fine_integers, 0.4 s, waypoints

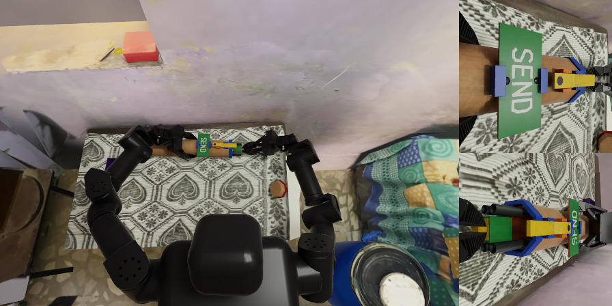R 508 -102 33, 6 88 -47, 100 -6 1, 7. L 522 138 37, -4 -71 -71, -100 6 0, 78. Camera 72 -13 1153, 35 -1 -94, -4 -100 -1
50807,-10164,3274,-16129,-15198,-9786,687,52161,13844,3711,16952,-18057,7073,7786

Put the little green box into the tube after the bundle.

50770,-8957,3233,-16105,-15194,-9762,0,52159,13842,3712,16957,-18053,7076,6162
